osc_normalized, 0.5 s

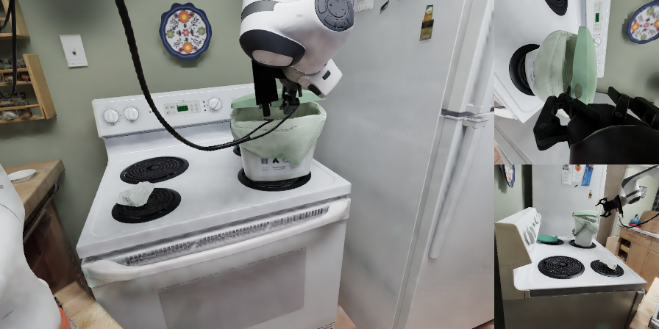R 657 -57 274, 61 64 -48, 36 32 88, 87. Camera 7 -445 396, 71 57 -40, 61 -79 -6

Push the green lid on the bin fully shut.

[-0.007, -0.008, -0.267, 0.050, -0.057, 0.006, -1.00]
